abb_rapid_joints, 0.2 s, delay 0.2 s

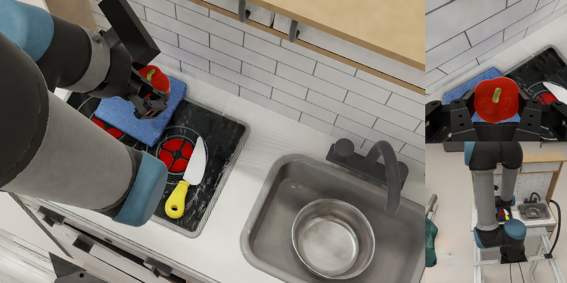R joints -178 -70 146 -191 -106 31, 426 79 129, 41 -27 -87, -54 -84 0, 39. Camera 82 -179 945, 34 16 -93, 43 -90 0
MoveAbsJ [-178.0,-69.9,146.3,-191.2,-106.3,31.2], vmax, fine, tool0;
g_MoveTo 39.2;

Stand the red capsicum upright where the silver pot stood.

MoveAbsJ [-172.1,-74.2,152.6,-184.4,-113.3,53.6], vmax, fine, tool0;
g_MoveTo 0.1;
